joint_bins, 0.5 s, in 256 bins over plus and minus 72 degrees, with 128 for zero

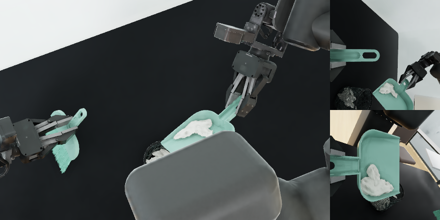R joints -44 -67 68 -105 -40 29 86, 243 -208 169, -62 63 -46, 72 22 -66, 30. L joints 6 38 -5 -102 16 2 -73, 348 158 156, 8 -94 -34, -100 -8 0, 19. Camera 45 48 1128, 25 -10 -96, -38 -93 0

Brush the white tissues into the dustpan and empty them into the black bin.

125 128 128 123 129 138 126 0 128 128 128 128 128 128 128 0
